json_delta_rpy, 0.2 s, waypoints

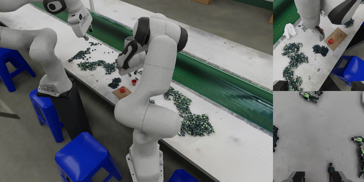R 390 68 52, 0 -1 -100, 96 -29 1, 31. L 212 237 376, 17 -20 -97, -80 -60 -1, 78. Camera -339 -629 941, 51 46 -73, 67 -74 -1

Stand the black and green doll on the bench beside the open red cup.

{"right": {"position": {"x": 15.2, "y": -12.5, "z": -5.1}, "rotation": {"roll": 1.0, "pitch": 0.2, "yaw": 2.5}, "grip": 0.37}, "left": {"position": {"x": 0.1, "y": 0.0, "z": 0.0}}}
